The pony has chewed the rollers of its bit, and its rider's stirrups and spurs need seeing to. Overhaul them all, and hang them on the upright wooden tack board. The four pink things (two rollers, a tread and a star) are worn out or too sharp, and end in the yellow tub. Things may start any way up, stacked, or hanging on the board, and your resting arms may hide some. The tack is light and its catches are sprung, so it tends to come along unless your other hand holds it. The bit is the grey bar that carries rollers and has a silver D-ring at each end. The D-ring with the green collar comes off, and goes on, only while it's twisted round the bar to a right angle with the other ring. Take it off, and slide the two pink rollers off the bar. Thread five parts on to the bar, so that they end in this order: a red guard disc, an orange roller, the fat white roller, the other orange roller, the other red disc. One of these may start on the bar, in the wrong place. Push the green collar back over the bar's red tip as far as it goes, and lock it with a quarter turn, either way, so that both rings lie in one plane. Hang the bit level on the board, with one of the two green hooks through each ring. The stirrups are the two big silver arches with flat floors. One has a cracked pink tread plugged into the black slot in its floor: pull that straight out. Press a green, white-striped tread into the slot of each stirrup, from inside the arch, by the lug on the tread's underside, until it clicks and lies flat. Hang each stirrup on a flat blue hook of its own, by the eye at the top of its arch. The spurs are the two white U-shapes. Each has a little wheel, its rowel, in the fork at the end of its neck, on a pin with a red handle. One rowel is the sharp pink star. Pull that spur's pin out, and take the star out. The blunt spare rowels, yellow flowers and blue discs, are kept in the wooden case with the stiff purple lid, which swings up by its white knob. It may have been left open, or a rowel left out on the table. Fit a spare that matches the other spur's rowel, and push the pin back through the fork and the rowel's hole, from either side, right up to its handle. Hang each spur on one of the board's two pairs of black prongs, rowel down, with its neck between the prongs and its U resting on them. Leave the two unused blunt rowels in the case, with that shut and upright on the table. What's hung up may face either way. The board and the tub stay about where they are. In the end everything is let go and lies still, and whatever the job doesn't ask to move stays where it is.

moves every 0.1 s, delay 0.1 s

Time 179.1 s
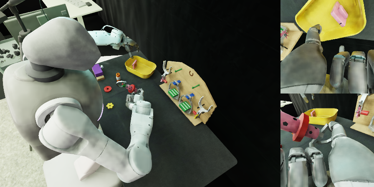C551 R494704421503486599578438489065e494664294 L488698511517598491542501591074e385638473

R502506496495507530490e491510499
R501504496496506529490e491509499
R500501497498505527490e492508499
R500499497499504523490e493507499
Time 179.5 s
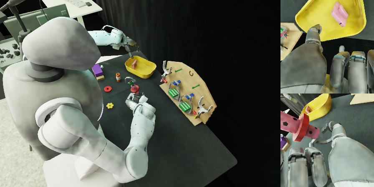C551 R496708419519501598597484482065e490669294 L488698511517598491542501591074e385638473

R500498497499503518490e494505499
R500498498500502513490e496504499
R500499499501501508490e498502500
R500499500500501503490e499501500
